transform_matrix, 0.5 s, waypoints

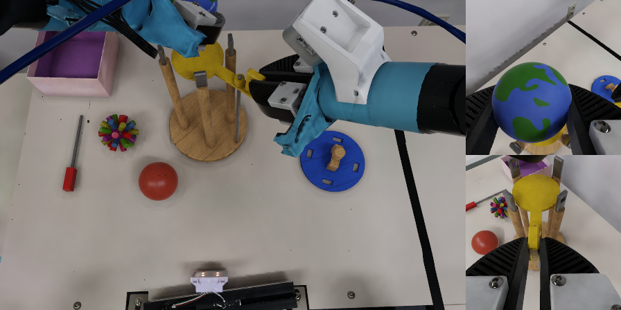R 335 -82 269, 48 62 -62, 79 -61 0, 10. L 412 2 317, 54 -51 -67, -69 -72 0, 54. Camera 118 -34 622, 33 -2 -94, -4 -100 1
right matrix: 0.379 0.789 0.484 0.335 0.485 -0.614 0.622 -0.082 0.788 -0.001 -0.616 0.269; gripper: 0.010
left matrix: 0.480 -0.690 0.541 0.412 -0.462 -0.724 -0.513 0.002 0.746 -0.004 -0.666 0.317; gripper: 0.054

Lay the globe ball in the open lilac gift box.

right matrix: 0.377 0.788 0.487 0.335 0.486 -0.616 0.620 -0.082 0.788 0.003 -0.615 0.261; gripper: 0.000
left matrix: 0.510 -0.626 0.590 0.456 -0.516 -0.772 -0.372 0.083 0.689 -0.115 -0.716 0.305; gripper: 0.013
